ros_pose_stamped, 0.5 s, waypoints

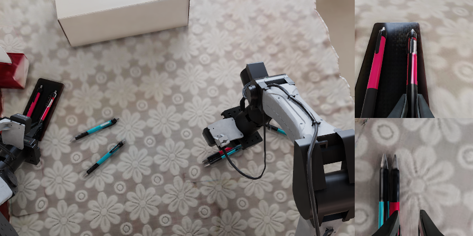R 323 -130 36, -17 47 -86, 94 35 1, 19. L 432 340 26, 78 -39 -48, -43 -90 3, 10. Camera 99 18 951, 32 -4 -95, -14 -99 0
right_pose: {position: {x: 0.3232, y: -0.1301, z: 0.0360}, orientation: {x: -0.548, y: -0.795, z: -0.152, w: 0.213}}
right_gripper: {position: 0.0192}
left_pose: {position: {x: 0.4315, y: 0.3399, z: 0.0257}, orientation: {x: 0.840, y: -0.183, z: 0.494, w: 0.127}}
left_gripper: {position: 0.0100}

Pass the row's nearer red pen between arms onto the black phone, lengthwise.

right_pose: {position: {x: 0.3180, y: -0.1348, z: 0.0338}, orientation: {x: -0.548, y: -0.796, z: -0.145, w: 0.212}}
right_gripper: {position: 0.0186}
left_pose: {position: {x: 0.4359, y: 0.3527, z: 0.0252}, orientation: {x: 0.844, y: -0.178, z: 0.494, w: 0.107}}
left_gripper: {position: 0.0000}
